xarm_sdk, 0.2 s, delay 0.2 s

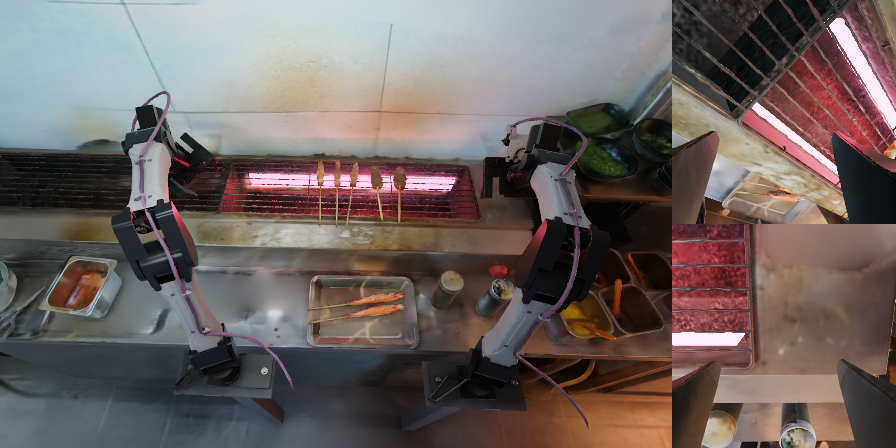R 447 -385 310, 56 0 -83, 2 -100 1, 87. L 441 411 333, 50 1 -86, 70 -60 40, 86. Camera -176 30 1063, 56 2 -83, 4 -100 0
right.set_servo_cartesian([447.1, -384.6, 310.5, 179.6, -34.3, 1.2])
right.set_gripper_position(847)
left.set_servo_cartesian([441.3, 410.5, 332.7, 155.4, -18.1, 57.3])
left.set_gripper_position(842)

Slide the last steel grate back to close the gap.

right.set_servo_cartesian([446.2, -381.4, 327.1, 180.2, -36.7, 0.9])
left.set_servo_cartesian([438.4, 405.2, 327.1, 156.6, -20.5, 50.4])
left.set_gripper_position(850)
